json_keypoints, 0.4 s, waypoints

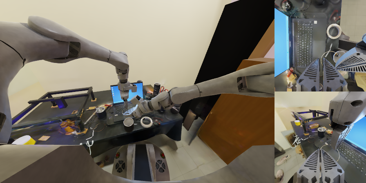R 206 123 146, 27 74 -62, 94 -35 0, 3. L 283 124 151, 0 1 -100, -95 -30 0, 13. Base. Camera -236 26 613, 86 0 -51, 0 -100 0
{"right": {"points": [173.1, 34.6, 220.0, 195.5, 126.9, 145.8, 216.7, 119.1, 145.9]}, "left": {"points": [282.6, 123.4, 270.6, 266.8, 119.2, 150.6, 298.4, 129.1, 150.7]}, "base": [0.0, 0.0, 0.000]}

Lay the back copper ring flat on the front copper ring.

{"right": {"points": [172.0, 27.2, 219.1, 195.0, 119.2, 144.9, 213.8, 112.3, 144.8]}, "left": {"points": [292.4, 129.8, 310.6, 282.2, 121.0, 190.3, 313.1, 132.5, 191.3]}}
